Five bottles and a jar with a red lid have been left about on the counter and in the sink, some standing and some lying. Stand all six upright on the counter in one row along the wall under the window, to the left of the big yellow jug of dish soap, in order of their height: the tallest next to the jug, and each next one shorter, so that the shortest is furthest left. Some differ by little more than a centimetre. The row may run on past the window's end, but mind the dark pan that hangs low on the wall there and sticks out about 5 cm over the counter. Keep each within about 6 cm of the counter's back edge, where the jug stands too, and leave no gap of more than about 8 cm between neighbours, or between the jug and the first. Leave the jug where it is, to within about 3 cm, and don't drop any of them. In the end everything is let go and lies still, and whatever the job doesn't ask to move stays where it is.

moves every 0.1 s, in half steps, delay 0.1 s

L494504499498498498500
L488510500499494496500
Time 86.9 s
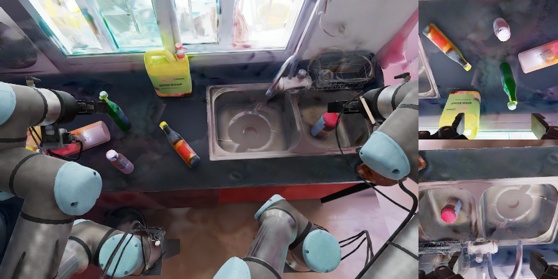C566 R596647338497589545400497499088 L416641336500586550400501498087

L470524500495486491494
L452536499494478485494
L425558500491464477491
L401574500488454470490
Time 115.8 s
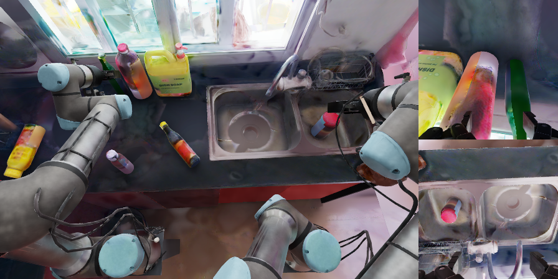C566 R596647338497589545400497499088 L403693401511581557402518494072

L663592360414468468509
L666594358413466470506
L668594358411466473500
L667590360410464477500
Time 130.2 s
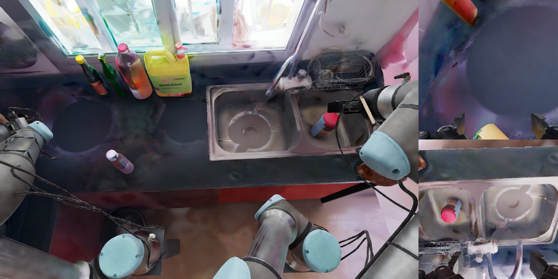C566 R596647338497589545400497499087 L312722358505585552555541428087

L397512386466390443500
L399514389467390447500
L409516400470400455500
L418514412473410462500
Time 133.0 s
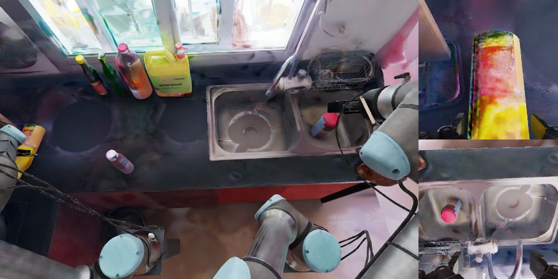C566 R596647338497589545400497499087 L292738340504594534599500488087

L504544515
L504540513
L503528508
L503520505
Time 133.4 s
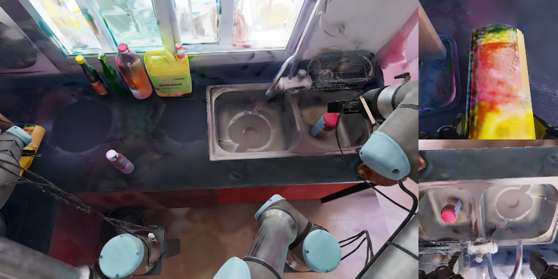C566 R596647338497589545400497499087 L292743342504594534599500488087

L502508500500500500460
L502500498500500500460
L502498498500500500460
hold
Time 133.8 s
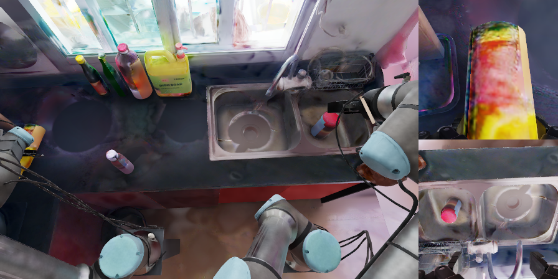C566 R596647338497589545400497499087 L292744342504594534599500488084

L502498498500500500460
L502498498500500500460
L500498498500500500460
hold
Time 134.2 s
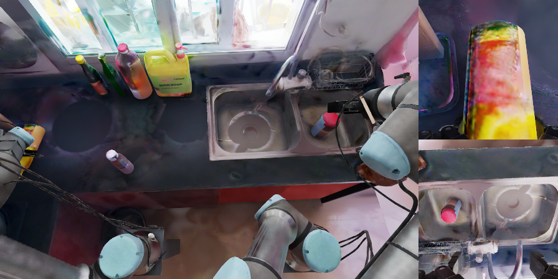C566 R596647338497589545400497499087 L292744342505594534599500488084

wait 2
L500488502500502500490
L502478502502504502490
L515460510507514507490
L527444520514524514490
L547436539523544525490
L561430555531560535490
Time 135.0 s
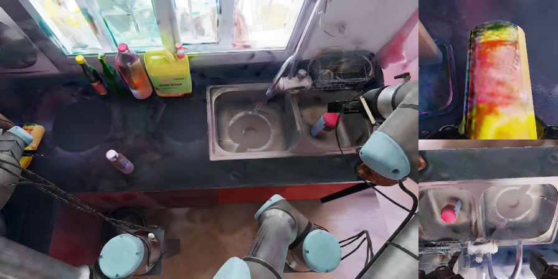C566 R596647338497589545400497499087 L294739343504593536598504481084

L566430574534576545490
L567430586537586552490
L563432598536592560490
L560434603535594564490
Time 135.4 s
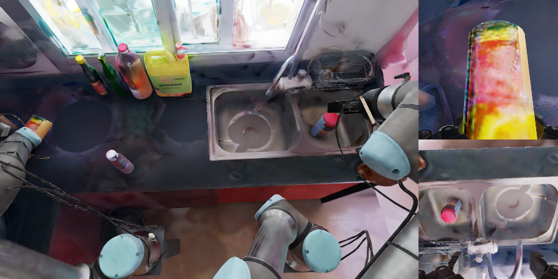C566 R596647338497589545400497499087 L302731352500587549585526454084

L560438607533594567490
L559440609532594571490
L559442609532592575490
L559442609531590577490
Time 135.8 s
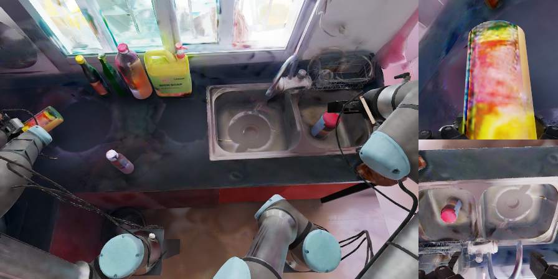C566 R596647338497589545400497499087 L309724364498580561550553432084

L559446609531586581490
L559450609531584583490
L559452609530580587490
L559452609530578589490
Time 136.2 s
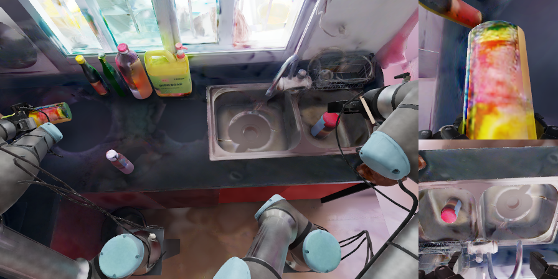C566 R596647338497589545400497499087 L316717377497570571503571430084

L560454607529576593490
L561454608527572595490
L561456608526570599490
L559456609528566601490
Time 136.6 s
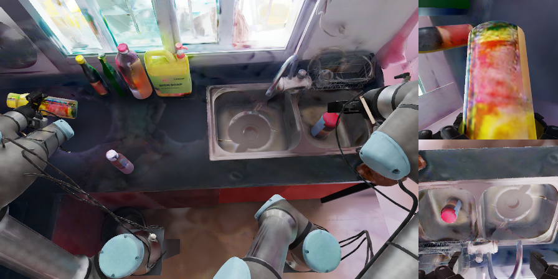C566 R596647338497589545400497499087 L323712390496560580455570445084

L560464607528562603490
L561470608528560603490
L562484604526556605490
L564496602526552605490
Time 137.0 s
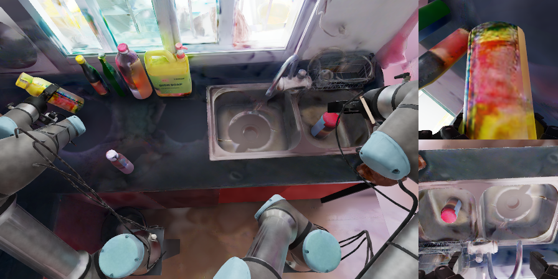C566 R596647338497589545400497499087 L330708403495548588417547469084

L560512591523546594490
L557526581520540586490
L546530561515530565490
L536530546511522550490
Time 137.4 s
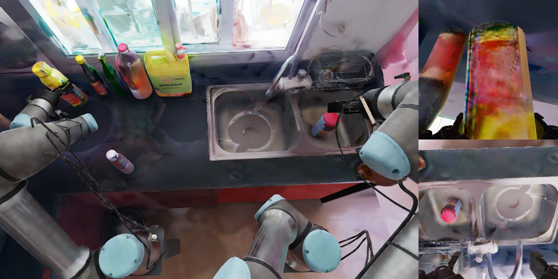C566 R596647338497589545400497499087 L337709413495538592401514490084

L524522530508514531490
L514514518505508519490
L509508509503504510490
L503504507
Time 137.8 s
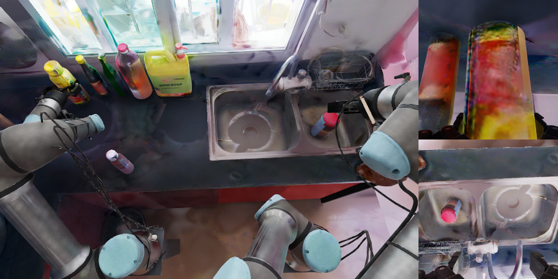C566 R596647338497589545400497499087 L340712416496535594400501495084

L501502504
hold
hold
hold
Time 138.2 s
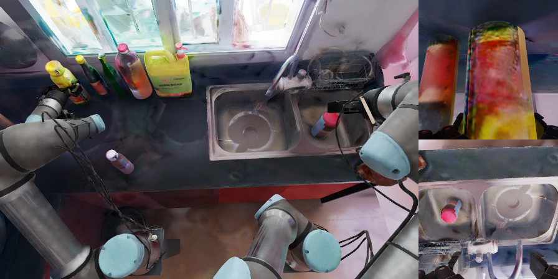C566 R596647338497589545400497499087 L340712417496535594400500496084

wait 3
L501500506
L500500512
L502502531
L501504549
L502512559498500498490
L501518565
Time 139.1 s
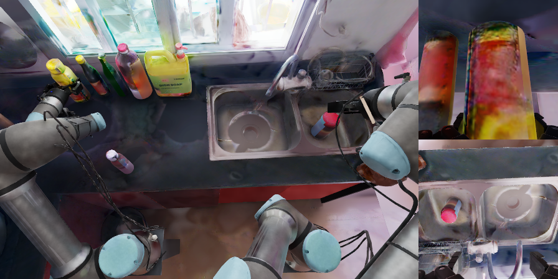C566 R596647338497589545400497499087 L340712421496534594400500496084

L501524553
L500530540
L501528524
L500528514
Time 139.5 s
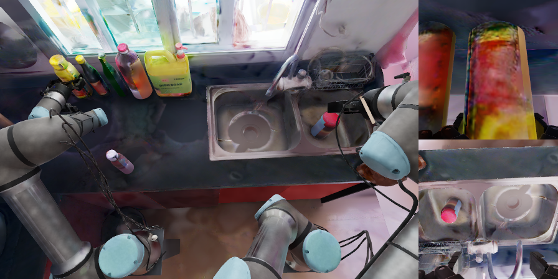C566 R596647338497589545400497499087 L340715427496535594400500496084

L501520508
L501512504
L500506502
hold
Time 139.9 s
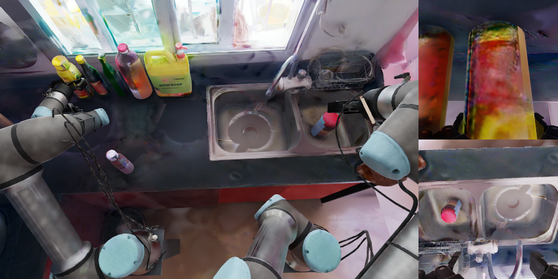C566 R596647338497589545400497499087 L340718428496535594400500496084

hold
hold
hold
L500498498498500500514
hold
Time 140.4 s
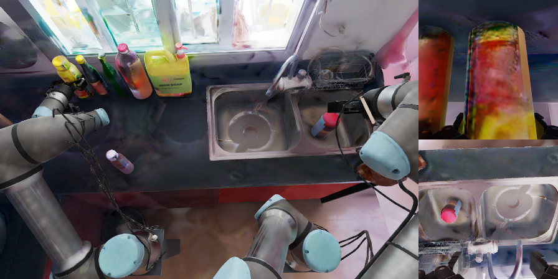C566 R596647338497589545400497499087 L340718428496535594400501496084

hold
L501496496
L502494488
L501496478
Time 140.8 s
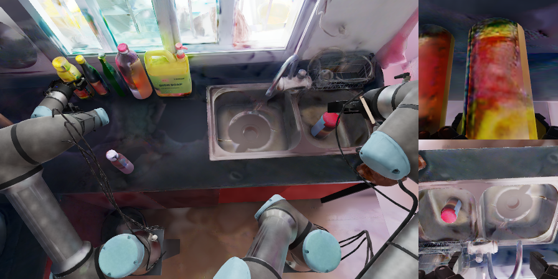C566 R596647338497589545400497499087 L340717428496535593400501496087

L502492458
L502484442
L504474418
L504466400
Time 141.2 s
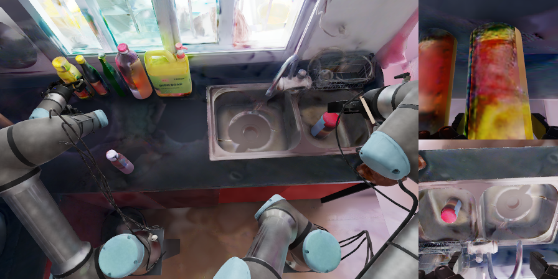C566 R596647338497589545400497499087 L340715423496536593400501496087

L504468404
L504472414
L502482440
L501490462
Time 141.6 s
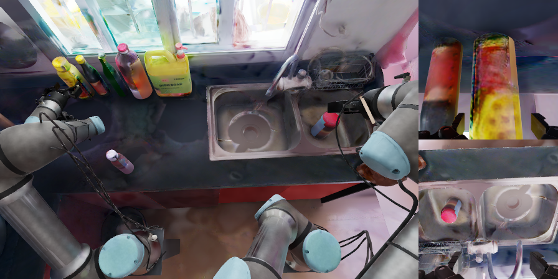C566 R596647338497589545400497499087 L341711412496536593400501496087

L501496478
L501500490
L501502496
hold
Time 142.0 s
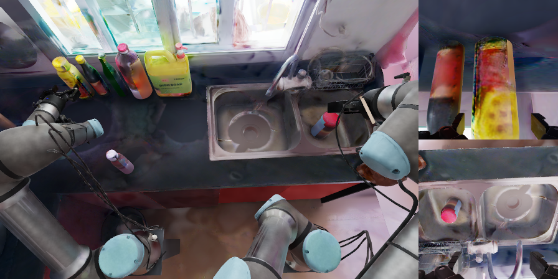C566 R596647338497589545400497499087 L341710409496536593400501496087

hold
L499502504
L499502504
L499502504
L500502502
L500502502
hold
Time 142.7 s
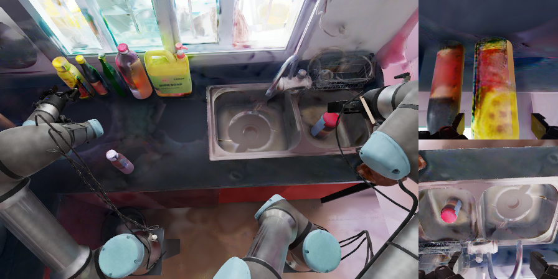C566 R596647338497589545400497499087 L341710409496536593400501496087

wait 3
L505498491498502500495
L511496481496504501495
L527488455490508503491
L538478433483514504491
L559470397475522507489
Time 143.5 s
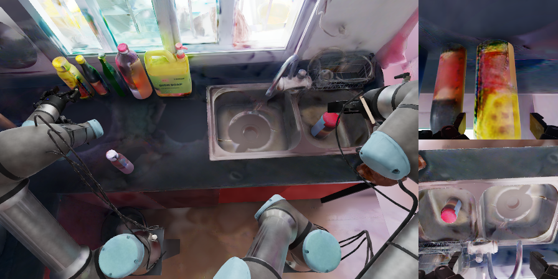C566 R596647338497589545400497499087 L343710406498539592400500498082

L575462369467528507491
L590458347464534509488
L601456330462538509490
L608458321464540509488
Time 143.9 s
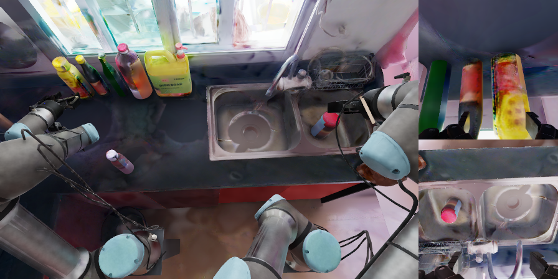C566 R596647338497589545400497499087 L352705391507551586401497510073

L613458316466542509490
L615460312470542510493
L617460313472544510500
L619462313475544509500
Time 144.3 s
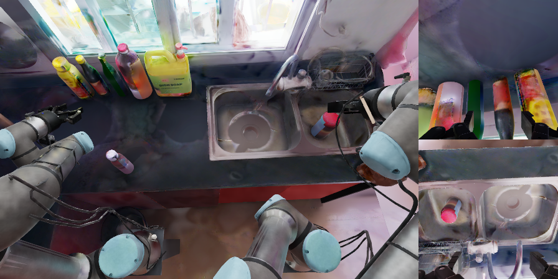C566 R596647338497589545400497499087 L365700369519563575404496527063

L619462313477546509500
L621464313479546507500
L621464313481546505500
L623468315483546504500
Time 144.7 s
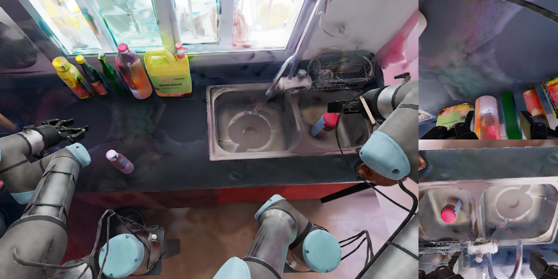C566 R596647338497589545400497499087 L379696347530571564411496546063

L623470319483546504500
L612476338486542502500
L601482355490538503500
L580488388492530501500
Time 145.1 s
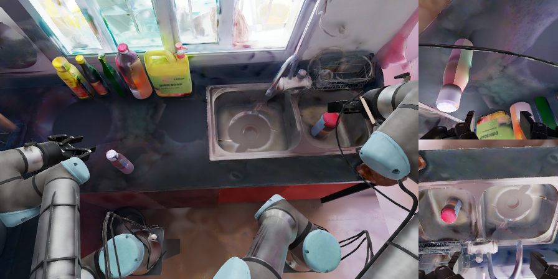C566 R596647338497589545400497499087 L393692326539575552421499561063

L560492416494522501500
L540494445496514499500
L525496467498508500500
L513498482
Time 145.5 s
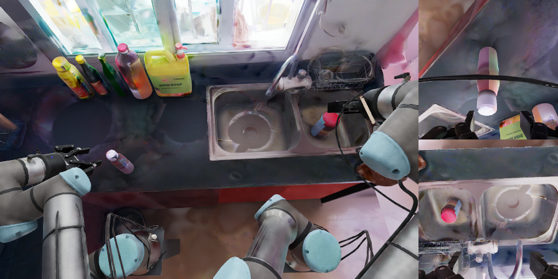C566 R596647338497589545400497499087 L400691317543577547427500568063

L507500491
L505500495
hold
hold
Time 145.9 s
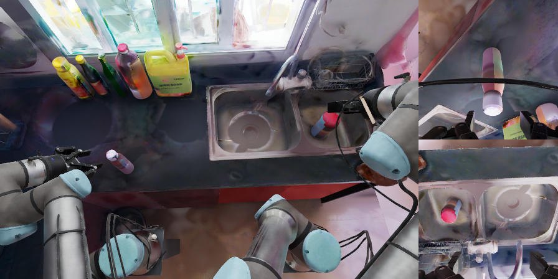C566 R596647338497589545400497499087 L401691316544577546427500568063

hold
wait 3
L503506505
L507512507
L518530517
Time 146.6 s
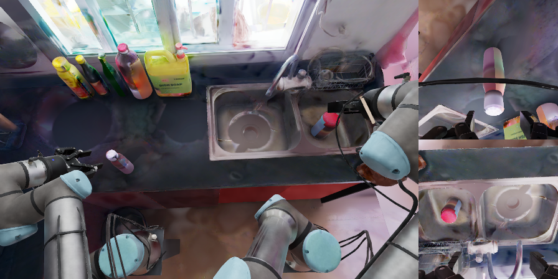C566 R596647338497589545400497499087 L401691316544577547427500569063

L527546524
L535562535
L540572542
L539570540
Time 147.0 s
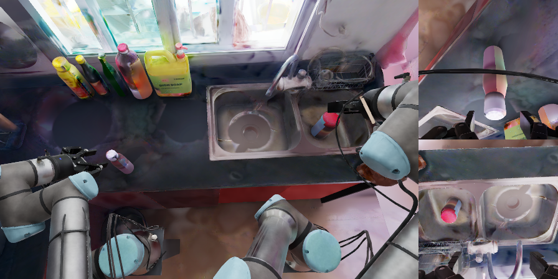C566 R596647338497589545400497499087 L405697319544577547427500569063

L537564538
L530552531
L523542525
L514526516500500500460
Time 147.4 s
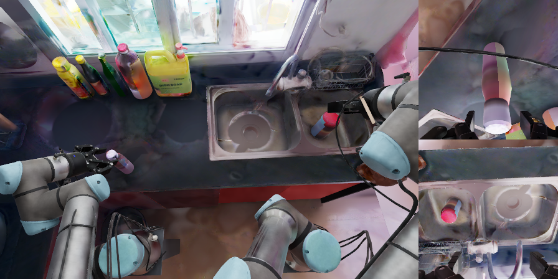C566 R596647338497589545400497499087 L409704323544577547427500569063

L509516509500500500460
L503508505500500500460
L502504502
L500502500500500500460
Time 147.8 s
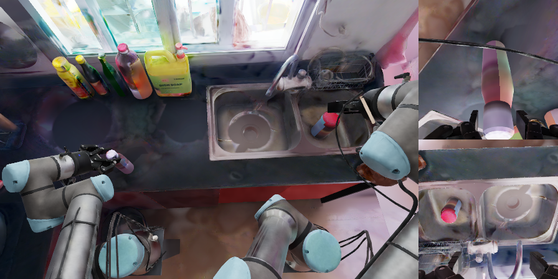C566 R596647338497589545400497499087 L410706324544577547427500569039

L500502500500500500460
L500502500500500500461
L500502500500500500461
L498494500500500500461
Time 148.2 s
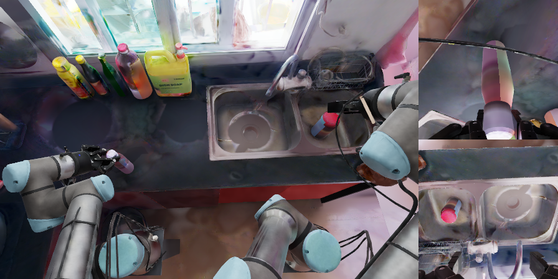C566 R596647338497589545400497499087 L410706325544576547427500569038

L498488502
L486472510500496500490
L477456519
L456440542500490502490
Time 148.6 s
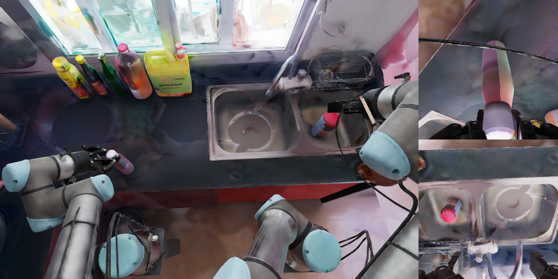C566 R596647338497589545400497499087 L410705325544577546427501568038

L437430560500488502490
L410432582500482502490
L391436600500480502490
L373446615500476502490
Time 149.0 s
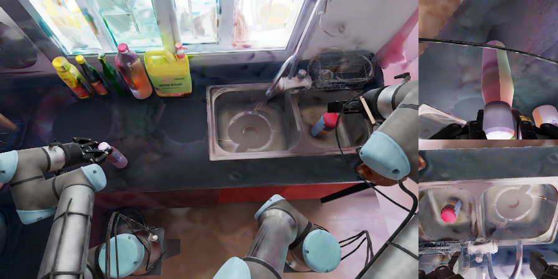C566 R596647338497589545400497499087 L402698332541577548423500564038

L361456624500474502490
L354468631502472500490
L350476634502472500490
L349482636502472500490
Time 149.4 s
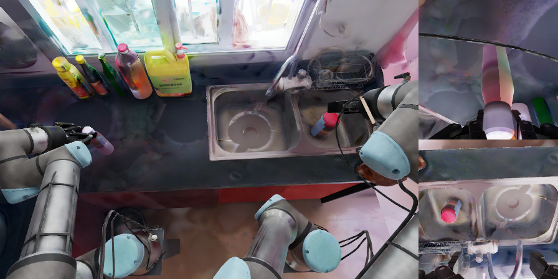C566 R596647338497589545400497499087 L385693347535578552417500555038

L347486636502472500490
L347488638502470502490
L347490638502470502490
L347490638502470502490
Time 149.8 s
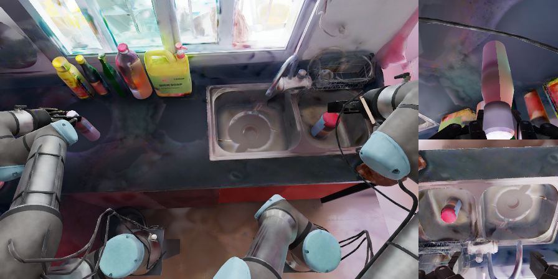C566 R596647338497589545400497499087 L367692363528578556411500545038

L347492638502470500490
L349494638502470500490
L349494638504470501490
L349496638504470501490
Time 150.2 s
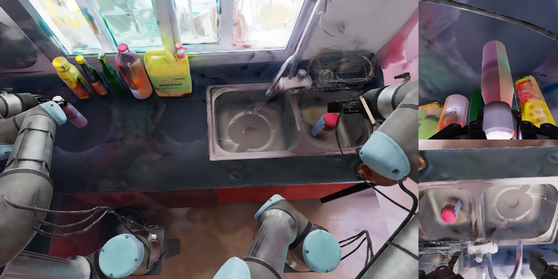C566 R596647338497589545400497499087 L349692380521578559406500534038

L351498640504470501490
L354502643504470501490
L360506644506470501490
L375516640506472501490
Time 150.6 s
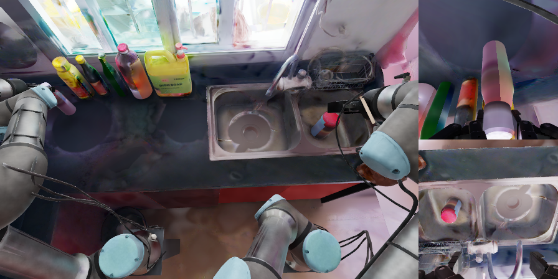C566 R596647338497589545400497499087 L332693396514577562402500522038

L392522634504472503490
L417528615502476500490
L439532602502478500490
L461528577500482500490
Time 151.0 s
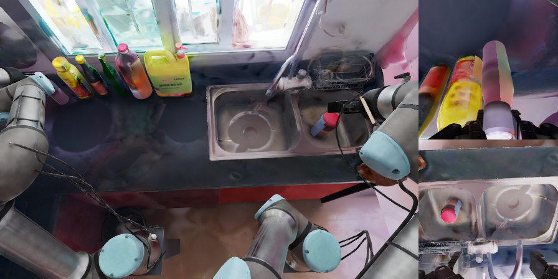C566 R596647338497589545400497499087 L320697412506577564401500511038

L475522559500486498490
L486512538500490500490
L493504523
L496498514
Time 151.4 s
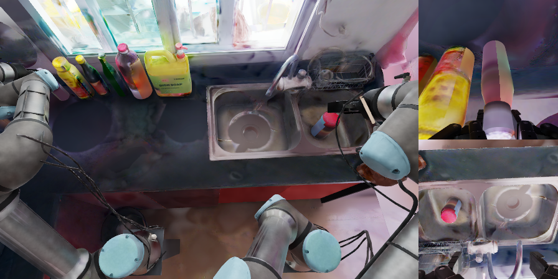C566 R596647338497589545400497499087 L317701418503577563400500505038

L497494508
L497492506
L497490504
L497490504
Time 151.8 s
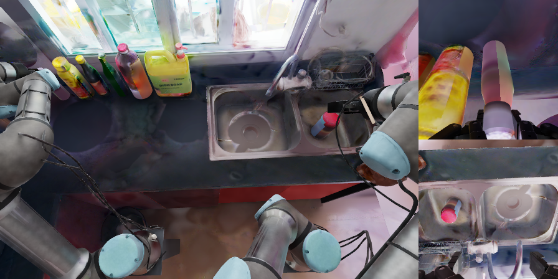C566 R596647338497589545400497499087 L317701419503577563400500504038

L498492502
L500494502
hold
hold
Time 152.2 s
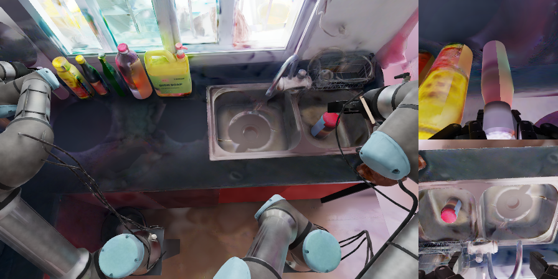C566 R596647338497589545400497499087 L317700419502577564400500504038

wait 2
L501502506
L500502512
L500512526
L501524536
L501536533
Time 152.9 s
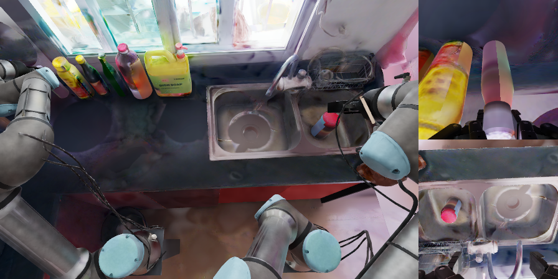C566 R596647338497589545400497499087 L317700421502577564400500504038

L500540526
L502538516
L501534510
L499526504
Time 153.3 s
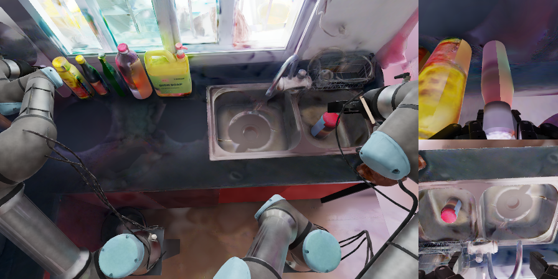C566 R596647338497589545400497499087 L317704424502577564400500504038

L500518502
L500514500
L500512500
L500510498
